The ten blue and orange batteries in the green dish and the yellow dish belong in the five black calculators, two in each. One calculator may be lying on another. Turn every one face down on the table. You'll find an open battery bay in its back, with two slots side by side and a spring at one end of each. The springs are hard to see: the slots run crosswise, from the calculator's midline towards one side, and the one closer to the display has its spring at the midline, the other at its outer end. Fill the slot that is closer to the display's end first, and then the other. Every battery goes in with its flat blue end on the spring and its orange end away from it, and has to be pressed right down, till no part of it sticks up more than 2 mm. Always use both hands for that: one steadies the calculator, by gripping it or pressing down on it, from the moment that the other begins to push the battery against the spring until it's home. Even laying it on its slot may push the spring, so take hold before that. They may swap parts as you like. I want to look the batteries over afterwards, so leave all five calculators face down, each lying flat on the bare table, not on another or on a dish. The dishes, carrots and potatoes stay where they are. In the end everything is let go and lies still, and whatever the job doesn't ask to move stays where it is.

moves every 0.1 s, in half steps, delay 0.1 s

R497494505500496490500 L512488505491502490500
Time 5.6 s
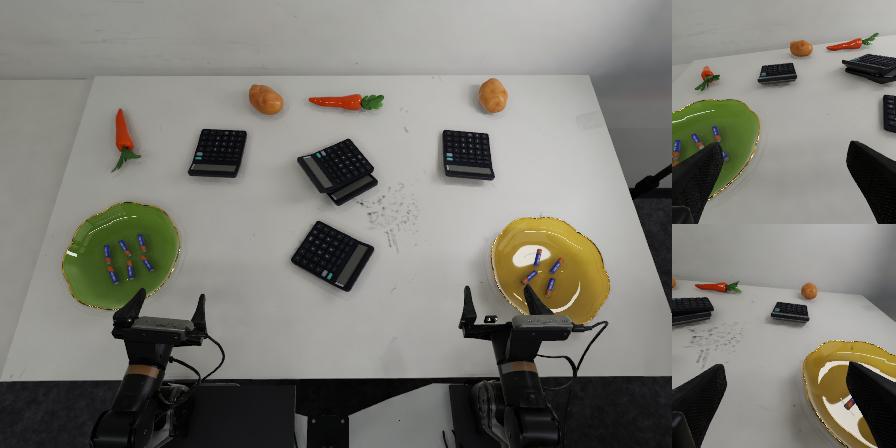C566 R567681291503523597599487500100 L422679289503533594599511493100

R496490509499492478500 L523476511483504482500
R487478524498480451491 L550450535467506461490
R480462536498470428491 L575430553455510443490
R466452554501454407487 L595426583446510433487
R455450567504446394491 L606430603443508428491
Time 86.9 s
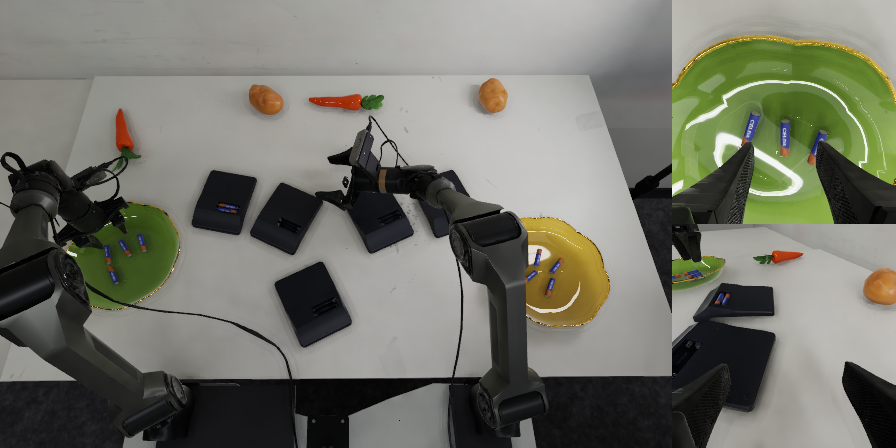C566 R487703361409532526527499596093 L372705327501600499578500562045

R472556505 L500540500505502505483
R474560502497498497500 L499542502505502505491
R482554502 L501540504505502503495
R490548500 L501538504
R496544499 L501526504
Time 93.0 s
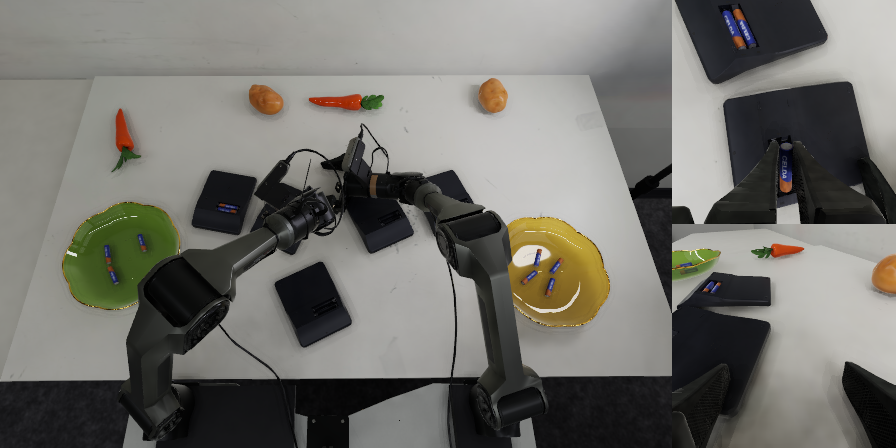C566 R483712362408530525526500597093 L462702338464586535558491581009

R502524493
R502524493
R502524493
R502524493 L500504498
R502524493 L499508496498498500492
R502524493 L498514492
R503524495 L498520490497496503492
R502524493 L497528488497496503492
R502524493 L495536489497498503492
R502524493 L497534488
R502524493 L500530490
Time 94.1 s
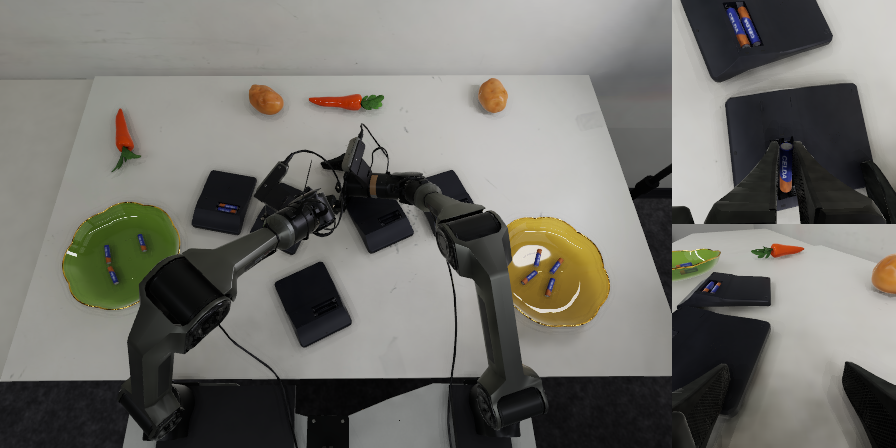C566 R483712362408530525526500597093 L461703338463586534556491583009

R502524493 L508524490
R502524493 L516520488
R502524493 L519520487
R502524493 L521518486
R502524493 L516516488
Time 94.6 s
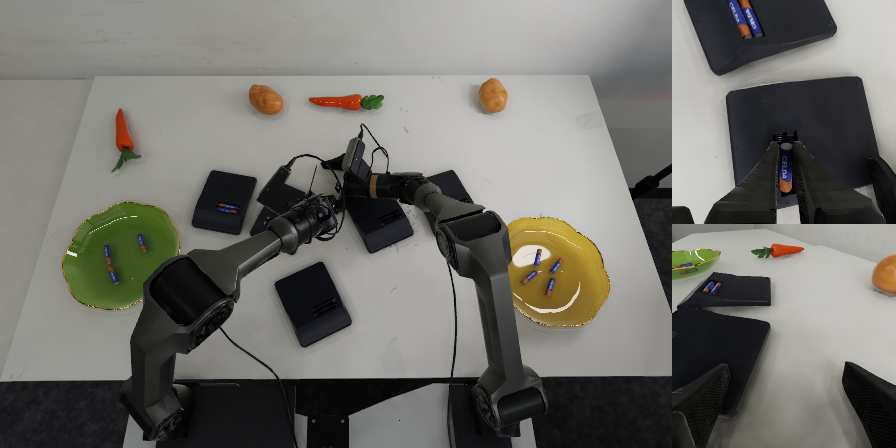C566 R482712362408530525526500597093 L463705336462586534556492582009

R500522494 L512514491
R500522494 L510512491
R500522494 L508512492
R500522494 L510514491496500501514
R500520494 L508514492496500501506
R500522494 L509512494
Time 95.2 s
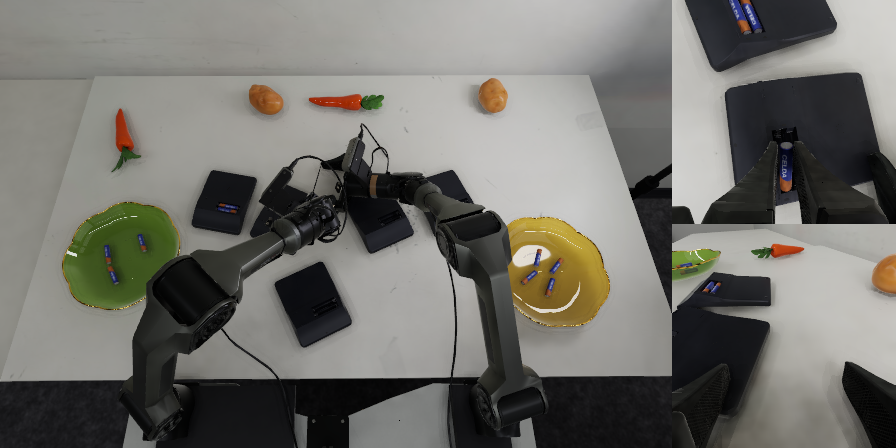C566 R482712362408530525526500597093 L464705336462586534556492582014

R500522494 L503508495
R500520494
R500520494
R500520494
R500522494 L498490499
R500520494 L498478499
R500520494 L497468497
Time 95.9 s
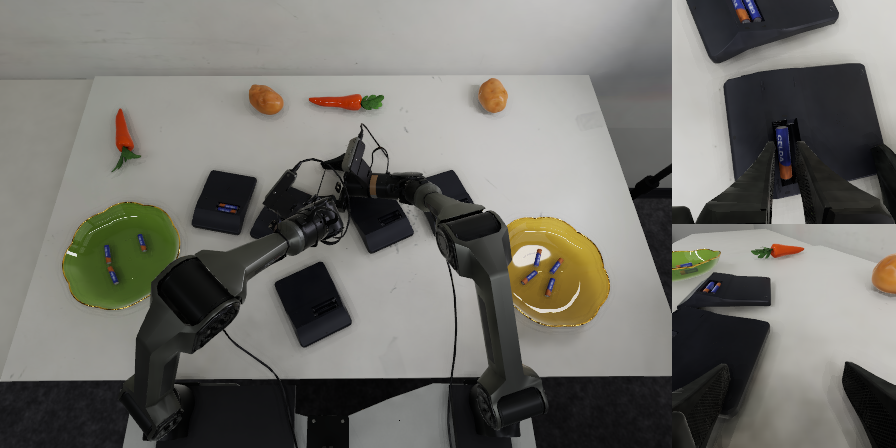C566 R482712362408530525526500597093 L465706335462586533556493583015

R500520494 L498460499
R500520494 L498466500
R500522494 L499474502
R500520494 L499484502
R500520494 L499486504
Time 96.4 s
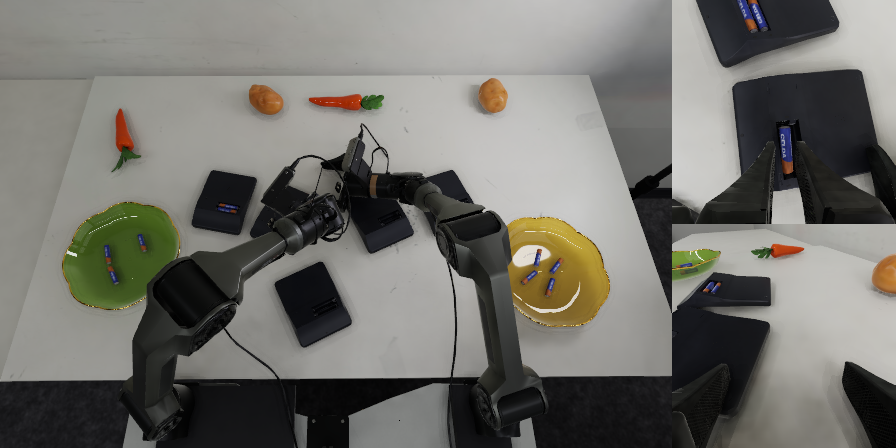C566 R482712362408530525526500597093 L464703335461586532555494583015

R500520494 L499486504
R500520494 L499486504
R500520494 L499488502
R500520494 L499492502
R500520494
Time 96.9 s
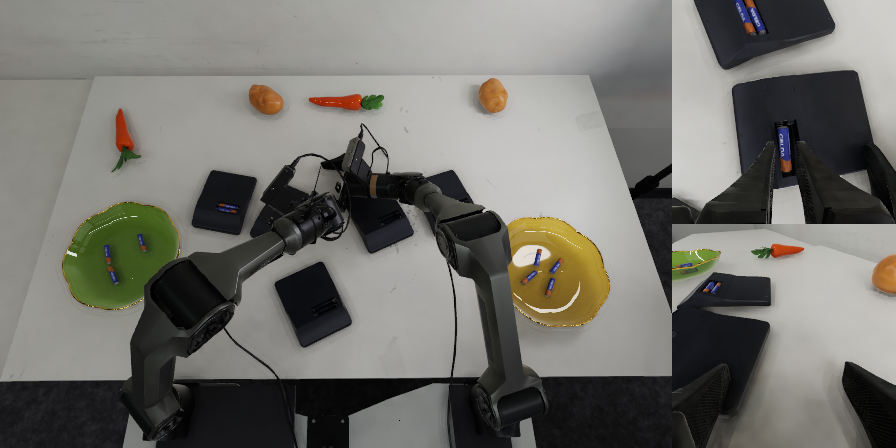C566 R482712362408530525526500597093 L465701335462586533556493583015

R500520494
R500520494
R500520494 L499502502496498491500
R500520494 L499504504490496484500
R500520494 L500508506480492468493
R500520494 L502512510474488455493
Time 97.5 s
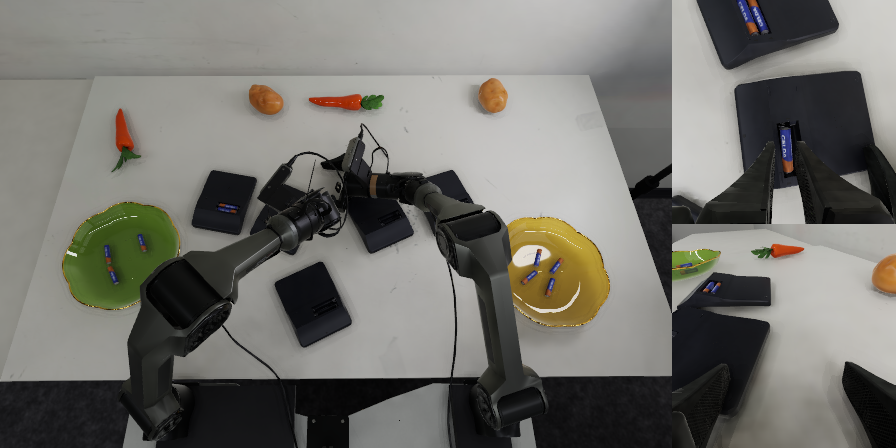C566 R482712362408530525526500597093 L464701335465589529554495584013

R500522494 L505514511470488448495
R500520494 L505514511470486446500
R500520494 L508518508474490455496
R500520494 L510522506481492464500
R500520494 L511530501488496478500
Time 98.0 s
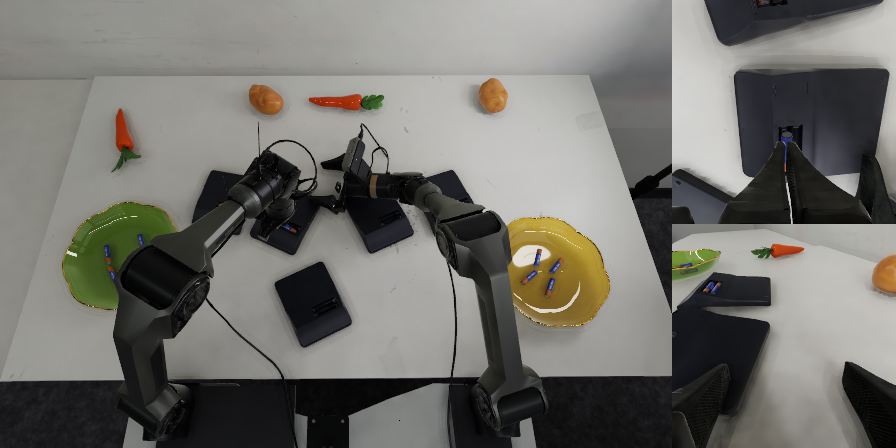C566 R482712362408530525526500597093 L461704336492599507543497590000

R500520494 L514538497495498487500
R500520494 L511542493
R500520494 L506548490
R500520494 L503546489
R500520494 L503544487
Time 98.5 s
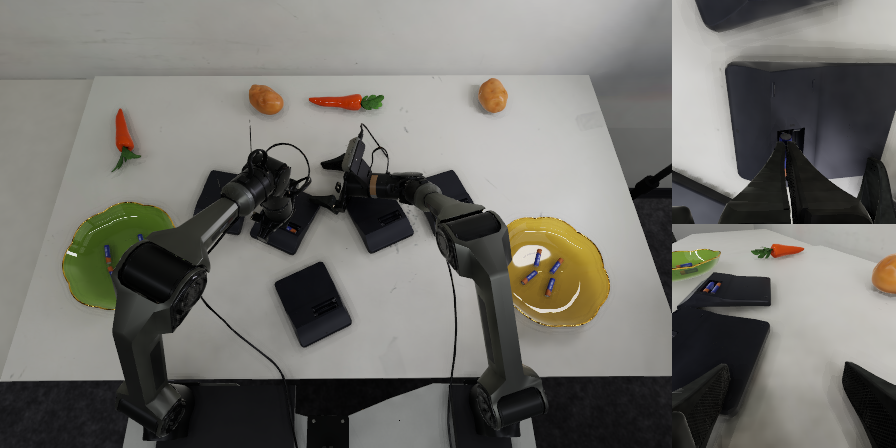C566 R482712362408530525526500597093 L462708336499600505542496591000

R500520494 L505534488
R500520494 L505534488
R500520494 L503532489
R500520494 L505532488
R500520494 L505532488
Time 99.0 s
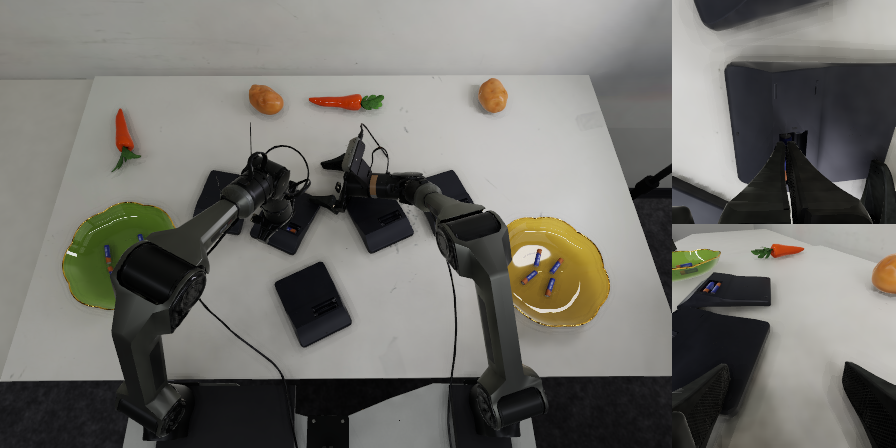C566 R482712362408530525526500597093 L462709336500600506542495591000

R500520494 L505534488
R500520494 L505532488
R500520494 L503532489
R500520494 L504528491
R500520494 L504522493
R500520494 L505508497
R500520494 L506494500
R500520494 L501472506496500501514
R500520494 L498454509496502501508
R500522494 L468448504496510501512
R500520494 L442444500498518500507
R500520494 L399454492499530502512
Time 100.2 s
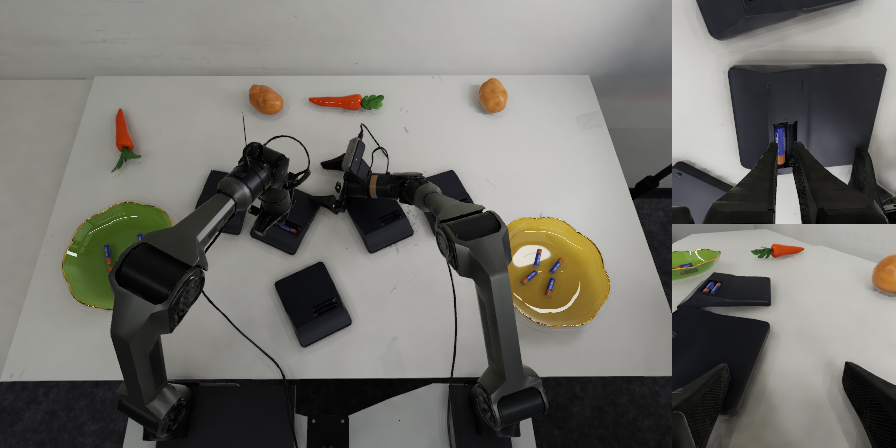C566 R482712362408530525526500597093 L459700337499600504547497588015

R500520494 L370466485499536502507
R500520494 L351484473495540503509
R500520494 L344496471493540504506
R500520494 L344504471494540501508
R500520494 L344508471496540501506
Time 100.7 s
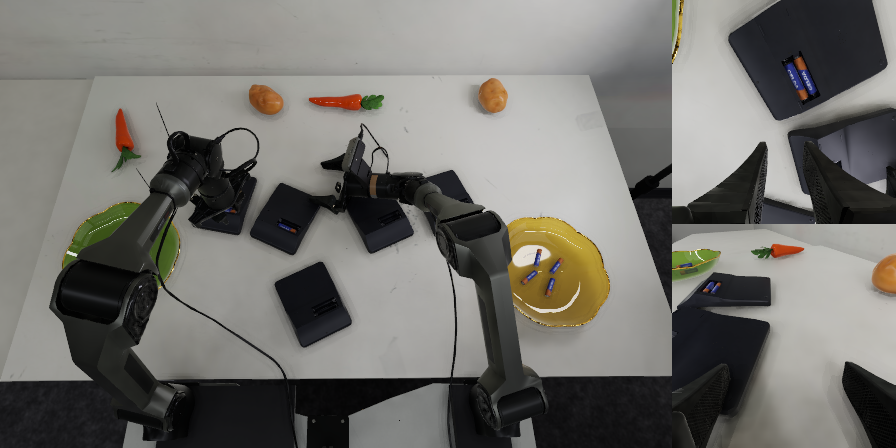C566 R482712362408530525526500597093 L433694335498600503565499576028

R500520494 L345512473496538501509
R500520494 L345514475498536500506
R500520494 L347518474500536498508
R500520494 L346520477501536498506
R500520494 L348526476502536500509
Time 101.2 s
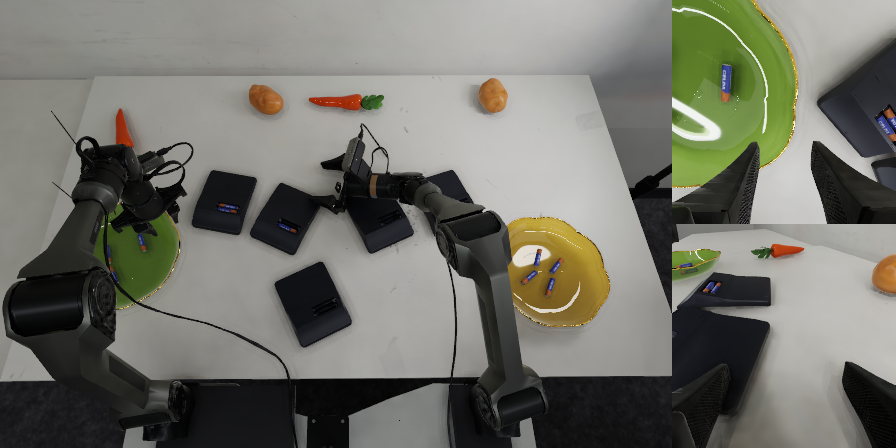C566 R482712362408530525526500597093 L400695329499600500582501557042

R500520494 L348532478502536500506
R500520494 L359538482502536500507
R500520494 L369538487502534500505
R500520494 L402532494502526500500
R500520494 L430528499502520500500
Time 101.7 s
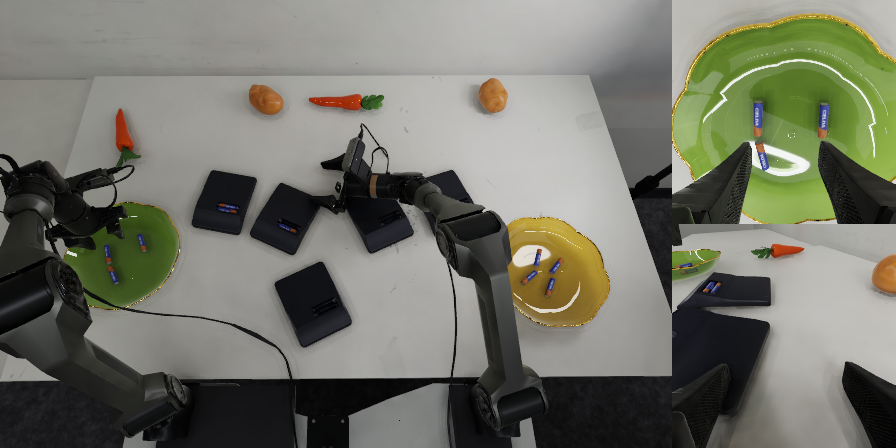C566 R482712362408530525526500597093 L369700323500600498594500535053

R500520494 L464520505504512499500
R500520494 L484514508504506499500
R500520494 L494510510
R500520494 L497510511
R500520494 L497510511
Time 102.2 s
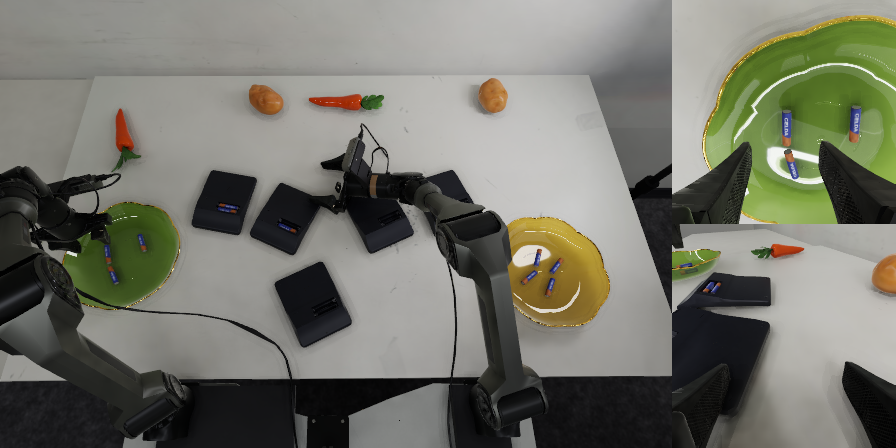C566 R482712362408530525526500597093 L365702322501600498595500530053

R500520494 L499510511
R500520494 L498508509
R500520494 L500504506
R500520494
R500520494
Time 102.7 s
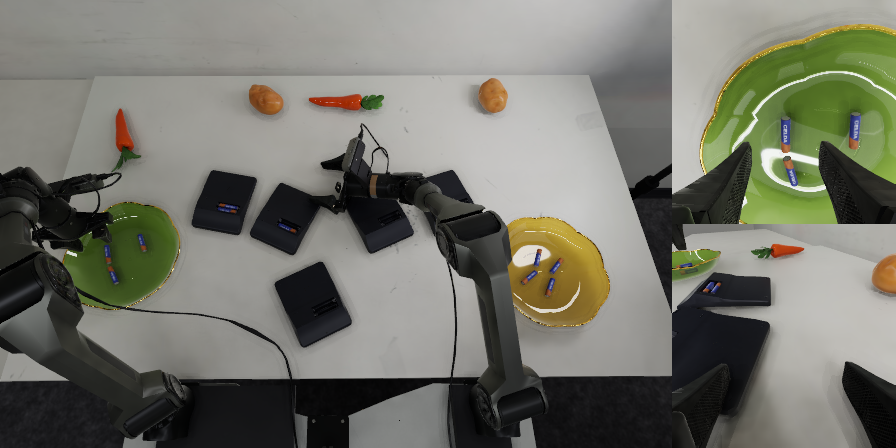C566 R482712362408530525526500597093 L365703323501600500595499530053

R500520494
R500520494
R500520494 L500506500500500500494
R500520494 L500512500500500500494
R500520494 L500526502500500500480
R500520494 L502538500500500500483
R500520494 L505548497498500500483
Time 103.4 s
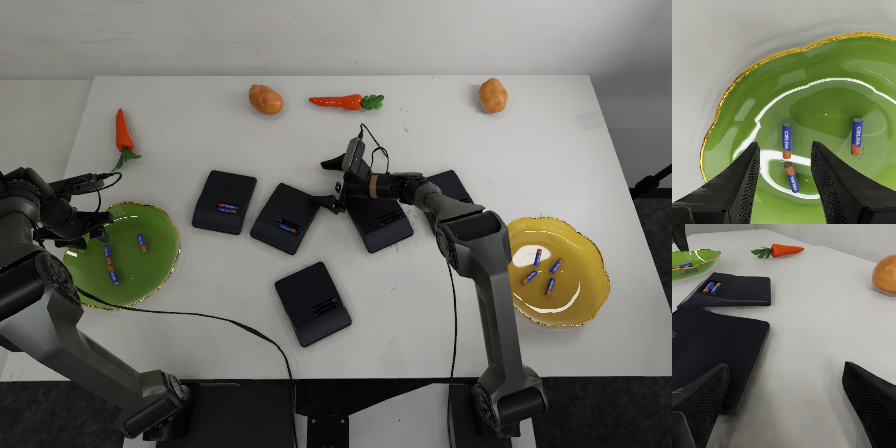C566 R482712362408530525526500597093 L364705325500600501595500530036

R500520494 L506554492498500499491
R500520494 L506550492498500499495
R500520494 L507546494
R500520494 L507534494
R500520494 L507524494
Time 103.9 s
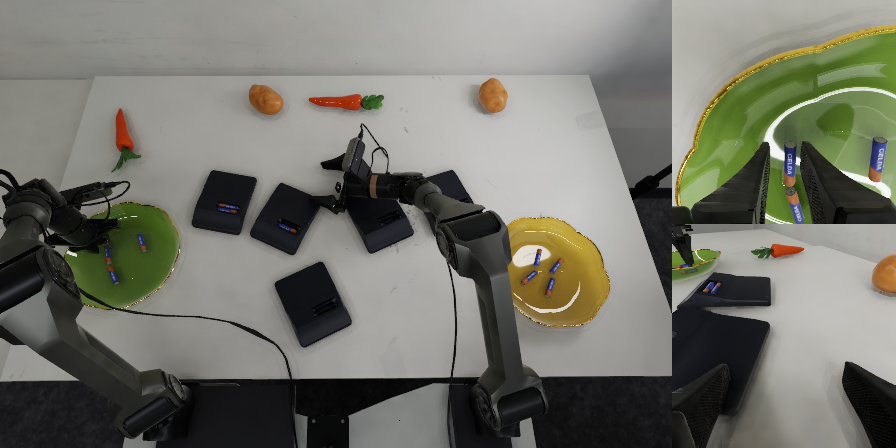C566 R482712362408530525526500597093 L364714325500600501595500531023

R500520494 L508516492
R500520494 L508510492
R500520494 L508510492498500499491
R500520494 L508510492498500499491
R500520494 L510510491497500497495
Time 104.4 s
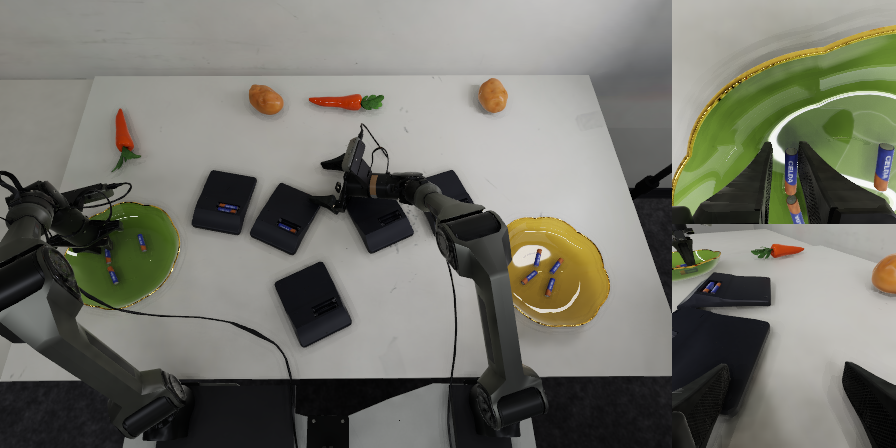C566 R482712362408530525526500597093 L364714325499600502595500531017

R500520494 L508508490
R500520494 L508508490
R500520494 L508508490
R500520494 L508506490496500499486
R500520494 L506506492496500499486
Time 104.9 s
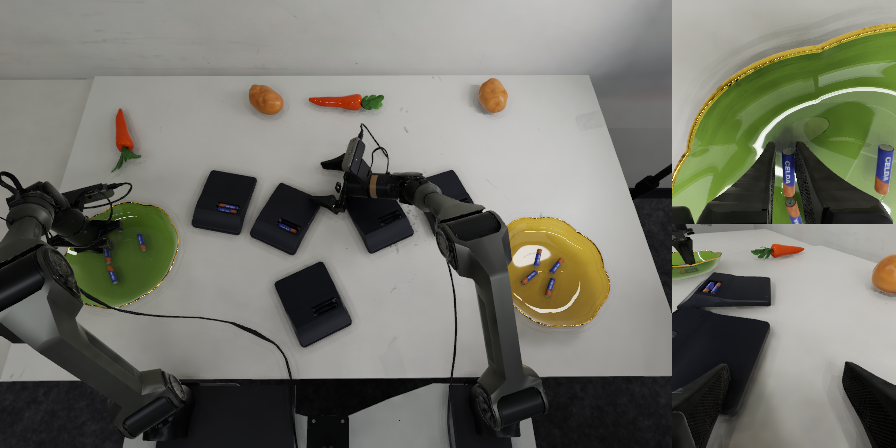C566 R482712362408530525526500597093 L364715325499600503595500531012

R500520494 L504506493496500499491
R500520494 L502506493496502499491
R500520494 L502504493498502499491
R500520494 L503504495
R500520494 L503504495
R500520494 L501504496
R500520494 L501504496
R500520494 L503504495
R500520494 L503504495
R500520494 L503504495
R500520494 L501504496
R500520494 L501492496
R500520494 L501482496
R500520494 L514456499498506499491
R500520494 L525432502500514498491
R500520494 L559414514507534496491
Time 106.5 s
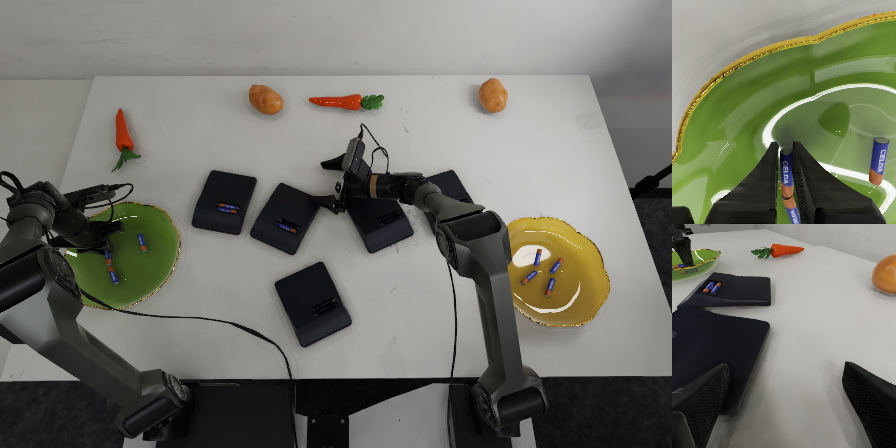C566 R482712362408530525526500597093 L366714323501600500595499530009

R500520494 L586406530517552496491
R500520494 L621414540522570490491
R500520494 L648430539523582486491
R500520494 L663444535523590484491
R500520494 L667452534525594483491
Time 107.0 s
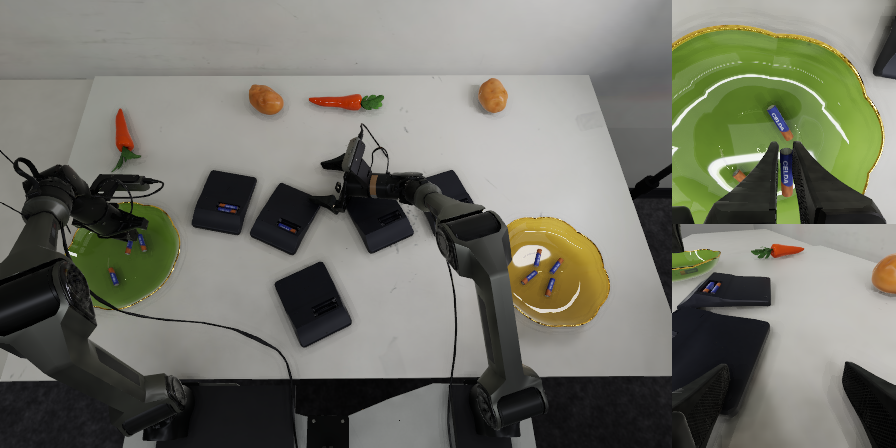C566 R482712362408530525526500597093 L393701328511599504598490481009

R500520494 L669456534527594483491
R500520494 L669458532527594483491
R500520494 L671462531528596481492
R500520494 L672464529530596480491
R500520494 L673466531532594478491
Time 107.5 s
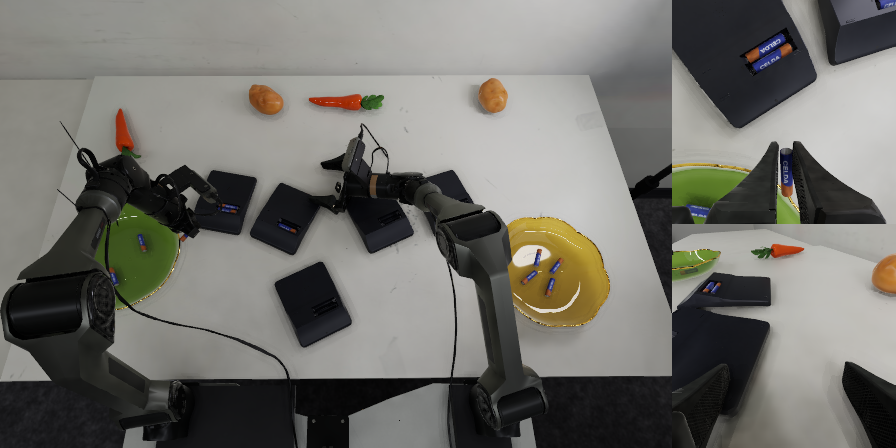C566 R482712362408530525526500597093 L426697330526597504568485428009

R500520494 L673470533531594476492
R500520494 L674476535531592474492
R500520494 L675482532532590473492
R500520494 L660492530531580474492
R500520494 L646500529529572474492
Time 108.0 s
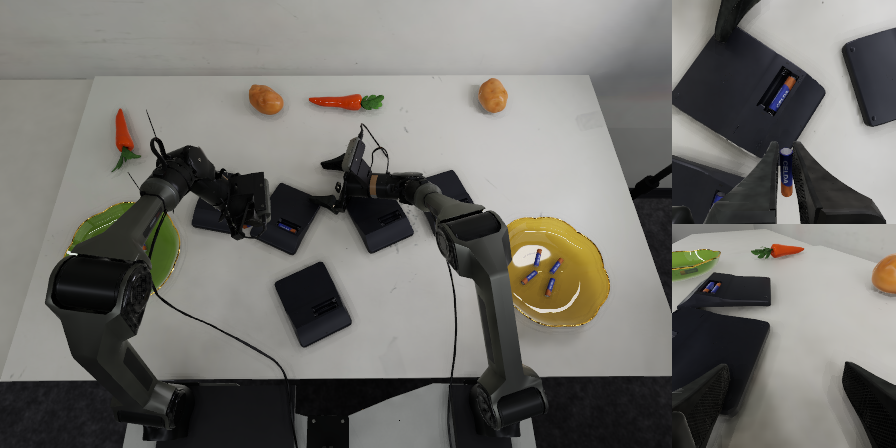C566 R482712362408530525526500597093 L460697331541591496508493401009

R500520494 L600506529521552478492
R500520494 L563508528518536483492
R500520494 L525500525514520488492
R500520494 L506492525512508491492
R500520494 L500488525509502494492
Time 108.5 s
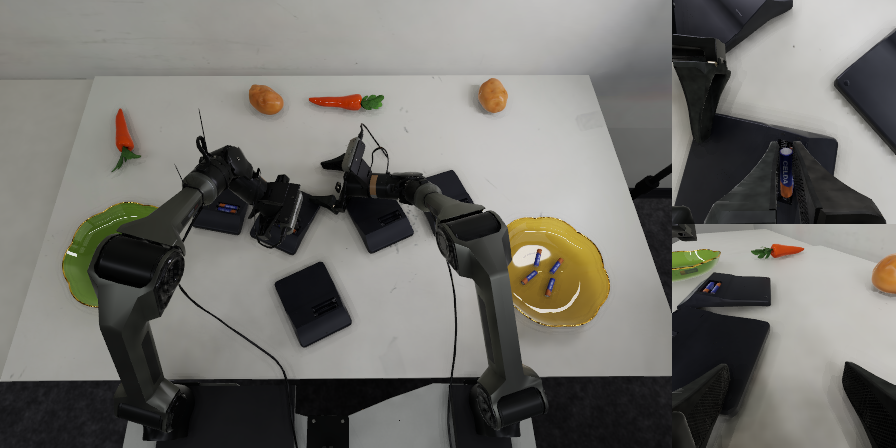C566 R482712362408530525526500597093 L476703331549587489476501403009

R500520494 L501486520507498496492
R500520494 L501486520507498496492
R500520494 L501486520508498498492
R500520494 L501486520508498498492
R500520494 L501486520505498497492
R500520494 L500486518505498497492
R500520494 L501486514506498499492
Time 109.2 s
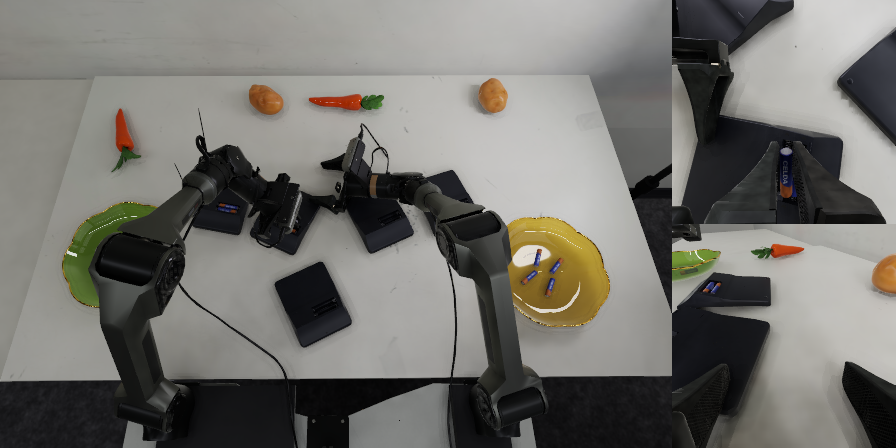C566 R482712362408530525526500597093 L475703333549586490475503403009

R500520494 L502488508
R500520494 L503490505
R500520494 L503490503
R500520494 L502492501
R500520494 L502494501
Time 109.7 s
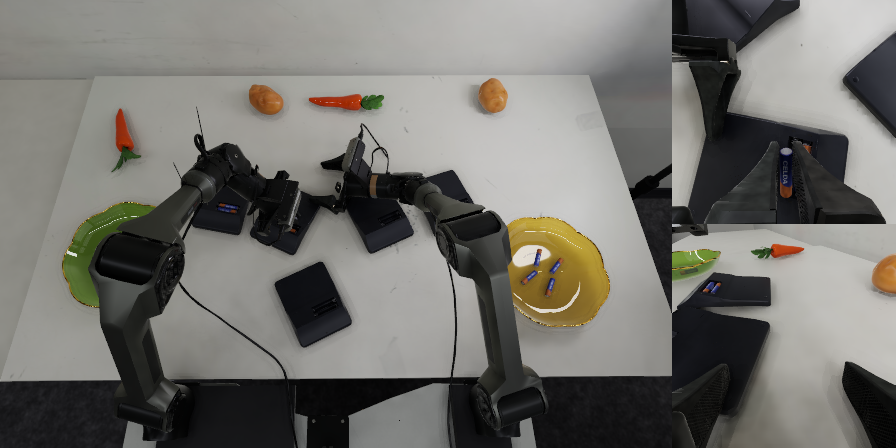C566 R482712362408530525526500597093 L475702334550586491475504403009

R500520494 L500496502
R500520494
R500520494
R500520494
R500520494 L504502499501502504492
R500520494 L508506498502504508492
R500520494 L510512498503506514492
R500520494 L512518497505506519492
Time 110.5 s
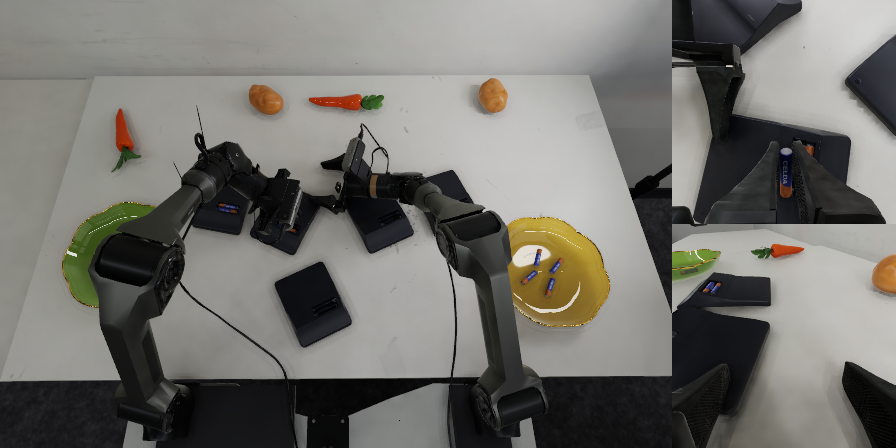C566 R482712362408530525526500597093 L476701334549587492474506404009

R500520494 L505526495502504516492
R500520494 L497532495500502510492
R500520494 L493530496498500507492
R500520494 L492528494
R500520494 L486526493495502503492
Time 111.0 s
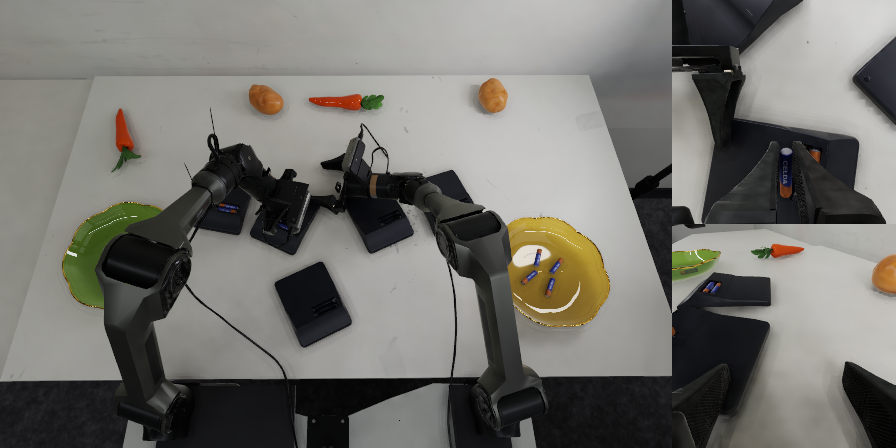C566 R482712362408530525526500597094 L478703335543590495472508404009

R500520494 L482522494495502503492
R500520494 L476522496495502503492
R500520494 L474520496495502503492
R500520494 L478518495495502503492
R500520494 L485518491495502503492
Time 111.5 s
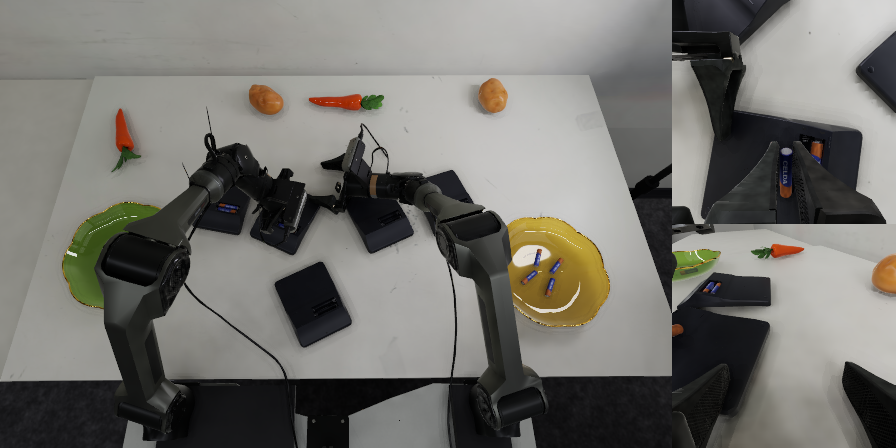C566 R482712362408530525526500597094 L475704336543590495472509404009

R500520494 L491518488493502504492
R500520494 L493518487493502504492
R500520494 L493518487493502504514
R500520494 L493516487493502504506
R500520494 L493514489495502503500
R500520494 L496510491
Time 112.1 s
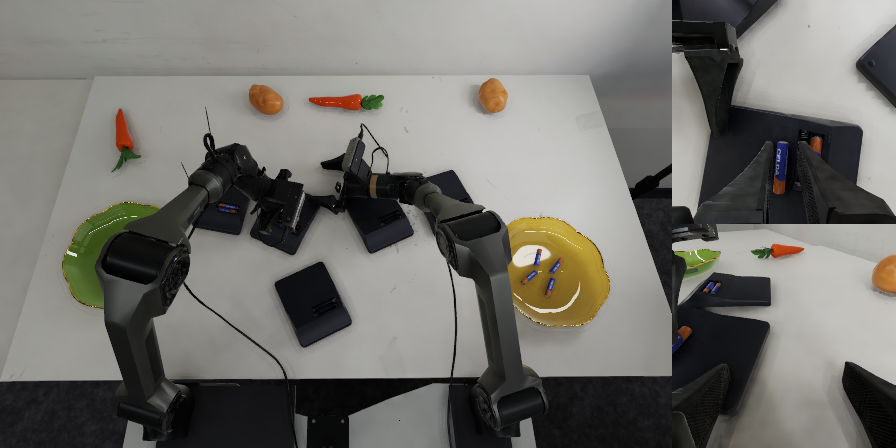C566 R482712362408530525526500597094 L474705336542590494472507404015

R500520494 L497506495
R500520494 L497504495
R500520494 L499502496
R500520494 L500490498
R500520494 L500478498
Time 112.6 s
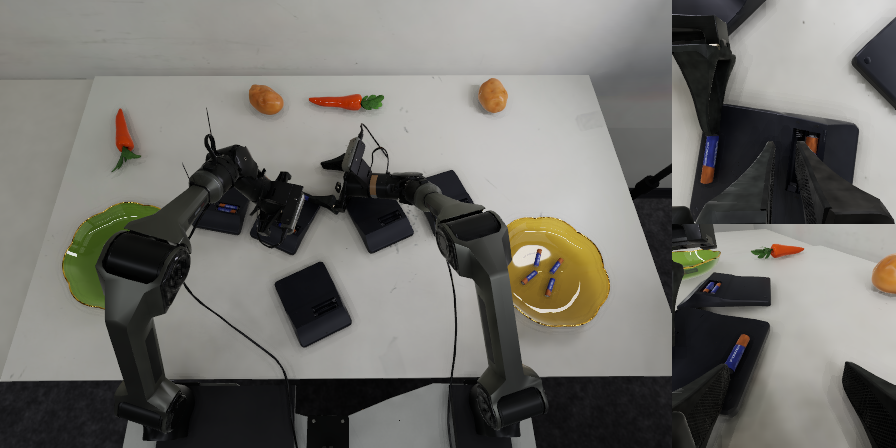C566 R482712362408530525526500597094 L474706335542591493471506404015

R500520494 L500468498
R500520494 L500456502
R500520494 L502460508
R500520494 L502470510
R500520494 L503478512
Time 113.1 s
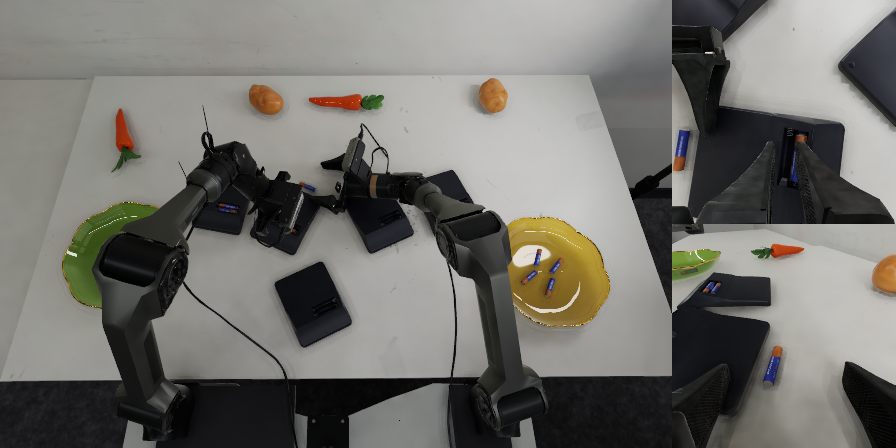C566 R482712362408530525526500597094 L474703333541591490470503405015

R500520494 L503482512
R500520494 L502482510
R500520494 L503482512
R500520494 L502486510
R500520494 L501490506
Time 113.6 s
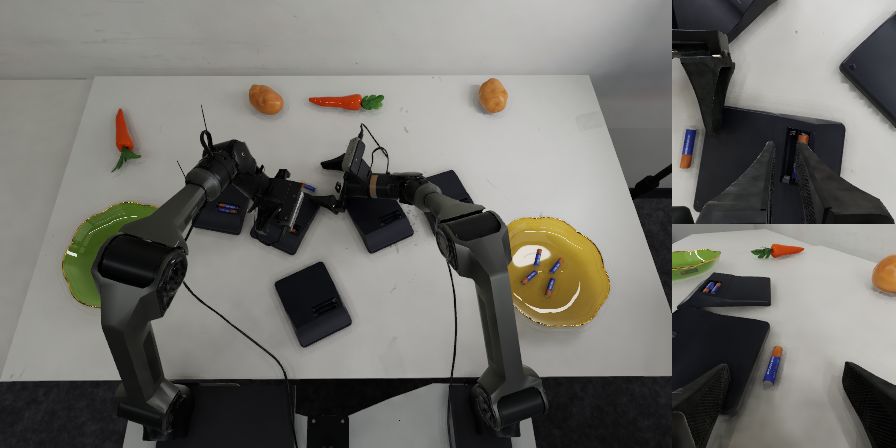C566 R482712362408530525526500597094 L474702334541591492471505404015

R500520494 L500496502
R500520494
R500520494
R500520494
R500520494 L499492504496490501500
R500520494 L500482506495482503500
R500520494 L502472516488450509505
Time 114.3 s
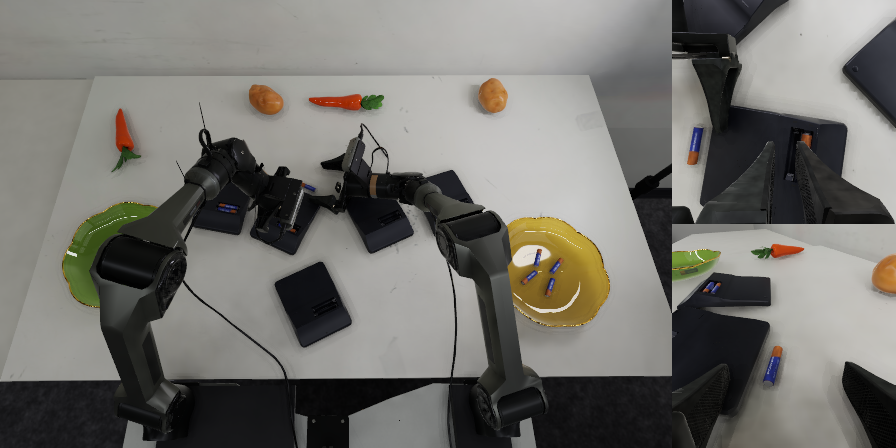C566 R482712362408530525526500597094 L474700335542591493474505404015

R500520494 L503466522481424513505
R500520494 L508472531473390515508
R500520494 L513478536469370516506
R500520494 L516488539470358512509
R500520494 L515494544473352509507
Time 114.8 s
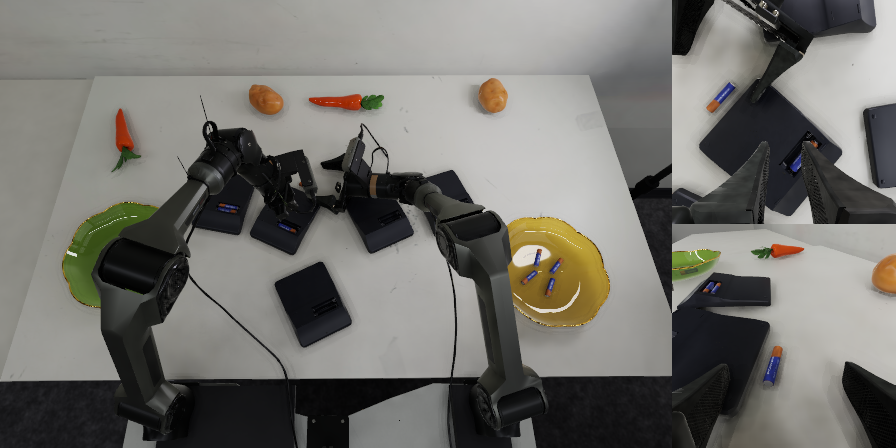C566 R482712362408530525526500597094 L475694343533594504537490408026

R500520494 L517506545476352504509
R500520494 L518512547482350500506
R500520494 L521514550486350495509
R500520494 L523516550492348492507
R500520494 L525522551497350486509
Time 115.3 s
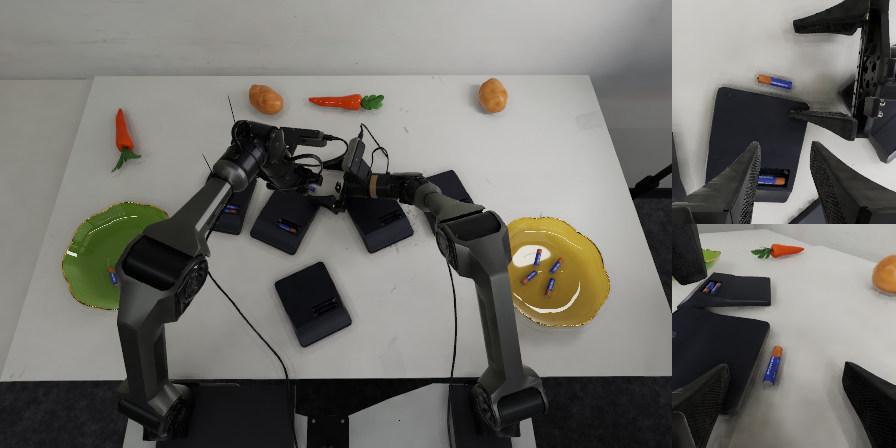C566 R482712362408530525526500597094 L475694353518597516598484488040

R500520494 L527526551500350484506
R500520494 L526532547504360483508
R500520494 L525538543507368480506
R500520494 L523534533508400484505
R500520494 L519530526507426488500
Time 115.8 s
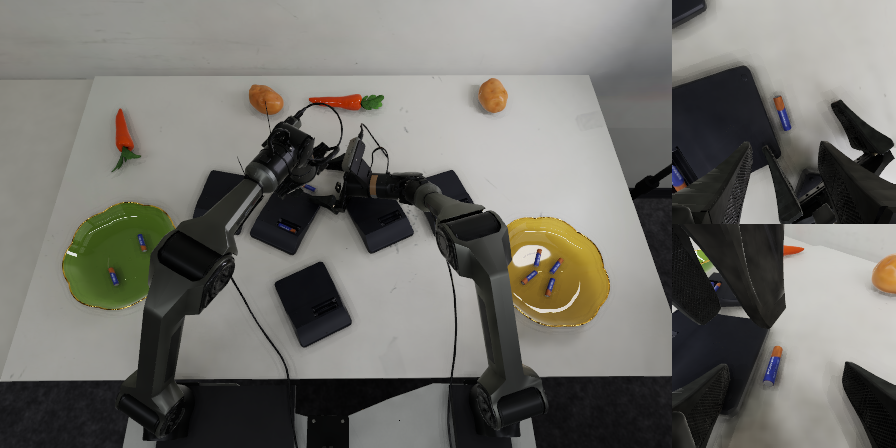C566 R482712362408530525526500597094 L476699360503596527561476575053

R500520494 L515518517507462494500
R500520494 L511512510503484497500
R500520494 L507508504
R500520494 L507506504
R500520494 L505508503
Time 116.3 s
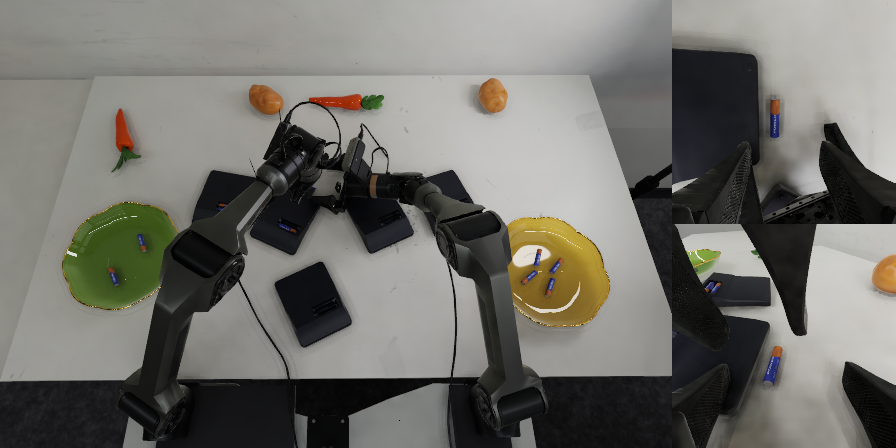C566 R482712362408530525526500597094 L477702362500595530539472588054

R500520494 L505508503
R500520494 L504508501
R500520494 L504504501
R500520494 L504500501
R500520494
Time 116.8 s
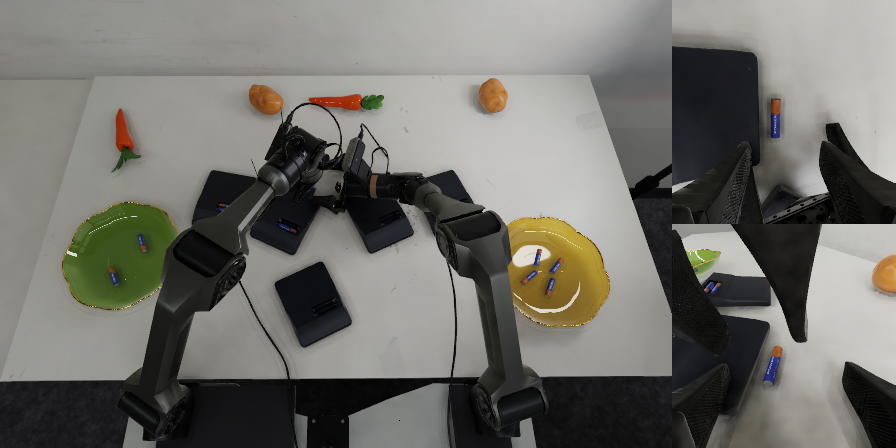C566 R482712362408530525526500597094 L477703362500595530540473588054

R500520494
R500520494
R500520494
R500520494
R500520494 L500488500502508501500
R500520494 L500476500503514505500
R500520494 L500454502507542513500
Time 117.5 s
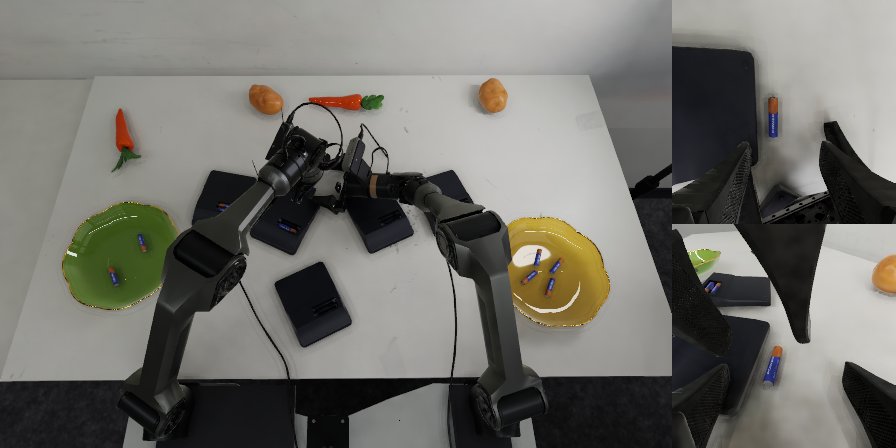C566 R482712362408530525526500597094 L478702362500595531542472587054

R500520494 L500434502509566520500
R500520494 L500424500512596530500
R500520494 L500426498514616538500
R500520494 L499442496514628546500
R500520494 L501456496514632548500
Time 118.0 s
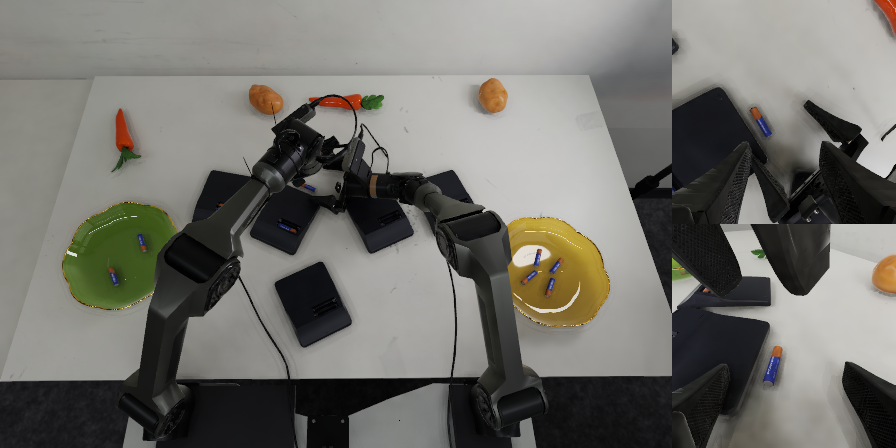C566 R482712362408530525526500597094 L480691365503593537585478548054

R500520494 L499474494511632551500
R500520494 L499486494509632553500
R500520494 L499498494509632553500
R500520494 L499504494507632554500
R500520494 L499512496507630554500
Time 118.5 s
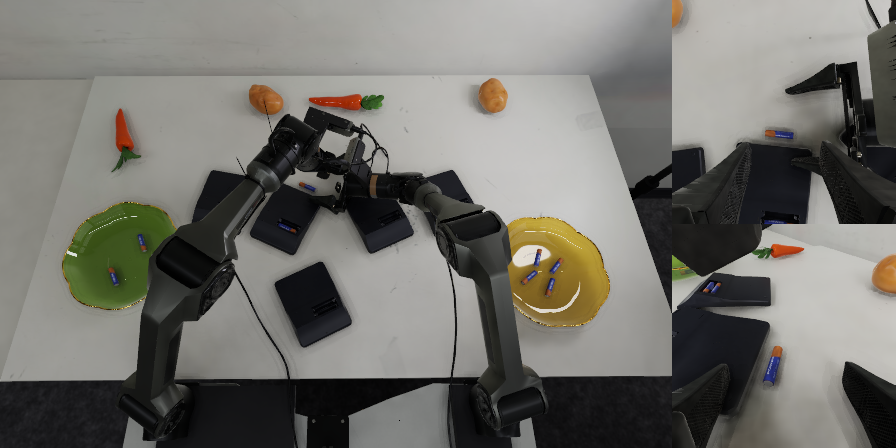C566 R482712362408530525526500597094 L483687364506592538590512457054

R500520494 L499520496505630554500
R500520494 L497536495501630555500
R500520494 L495548495500630556500
R500520494 L494562493496622550500
R500520494 L492570494493612547500
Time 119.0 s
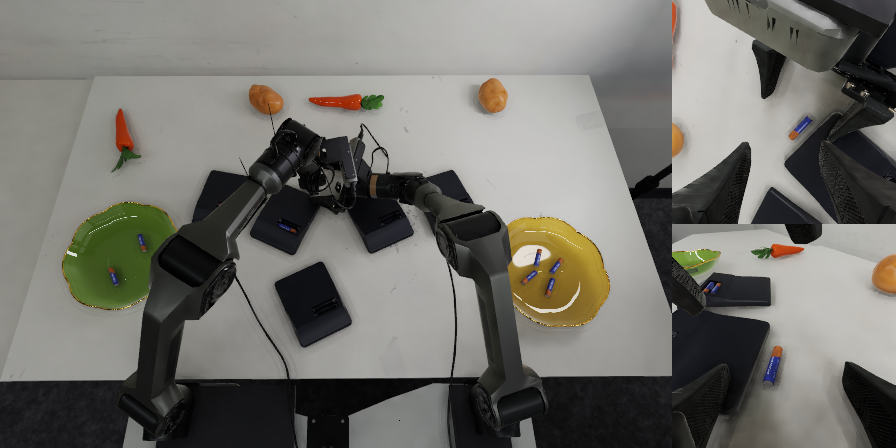C566 R482712362408530525526500597094 L485693361505593535511535407054

R500520494 L492560494492584535500
R500520494 L494550493492560525500
R500520494 L495530495493532514500
R500520494 L495516495495514505500
R500520494 L495508497
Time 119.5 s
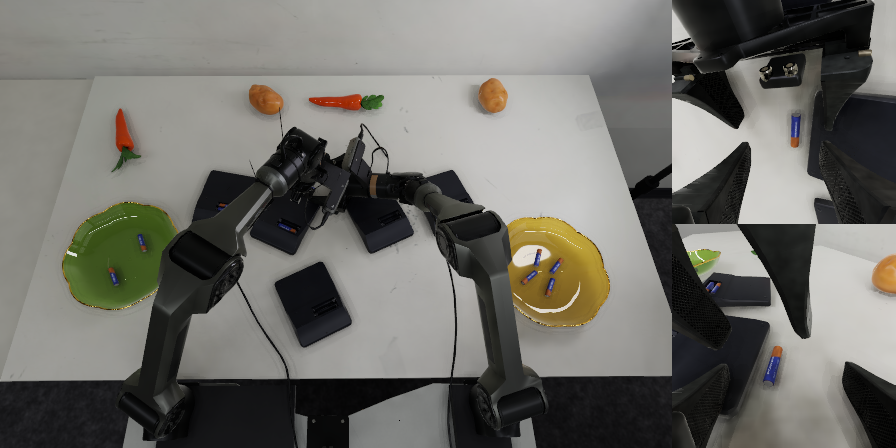C566 R482712362408530525526500597094 L483703358502595530457528414054

R500520494 L495504497
R500520494 L495504497
R500520494 L495504497
R500520494 L495504497
R500520494 L497504497
